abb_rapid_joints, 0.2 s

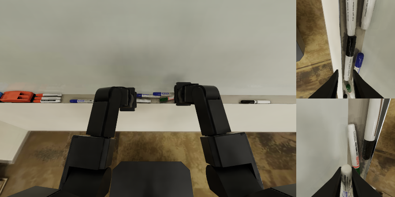R joints -13 0 8 -90 -113 -70 -16, 562 -116 65, 52 14 -84, -85 0 -52, 17. L joints 12 2 -6 91 116 77 20, 529 101 52, 40 -16 -90, 91 0 41, 25. Torso joints 0. Base. Camera 218 26 622, 50 0 -87, 0 -100 0
T_ROB_R: MoveAbsJ [-13.4,-0.1,7.9,-89.9,-113.0,-70.2,-16.2], vmax, fine, tool0;
T_ROB_R: g_MoveTo 16.9;
T_ROB_L: MoveAbsJ [12.1,2.5,-6.1,90.8,115.9,77.4,19.6], vmax, fine, tool0;
T_ROB_L: g_MoveTo 25.3;
Set_torso [0.0];
Set_base [0.0,0.0,0.0];

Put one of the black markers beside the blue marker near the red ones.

T_ROB_R: g_MoveTo 3.0;
T_ROB_L: MoveAbsJ [12.3,2.5,-6.1,89.1,115.9,76.2,19.1], vmax, fine, tool0;
T_ROB_L: g_MoveTo 24.4;
